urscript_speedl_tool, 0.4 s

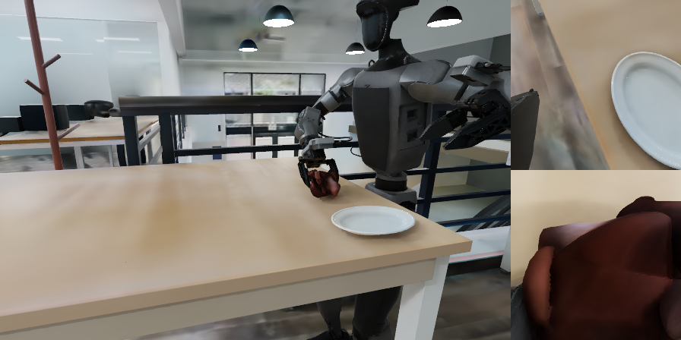R 177 217 711, 16 74 -66, -98 2 -22, 71. L 286 63 438, -82 56 13, 15 -1 99, 80. Camera 252, 0 25 97, 100 0 0

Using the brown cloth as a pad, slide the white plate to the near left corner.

speedl(in_tool([-0.001, -0.001, 0.001, 0.00, 0.01, 0.00]), a=5) # right
rq_move(45) # right
speedl(in_tool([0.000, 0.000, 0.000, 0.00, 0.00, 0.00]), a=5) # left
rq_move(0) # left
